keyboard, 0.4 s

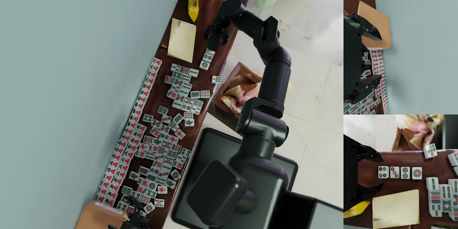R 222 1453 610, 0 100 0, -94 0 35, 45. L -225 1221 -186, -72 57 40, 49 -1 87, 82. Camera 1489, 0 99 15, 100 0 0

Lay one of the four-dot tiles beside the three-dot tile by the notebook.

R> f10 x11
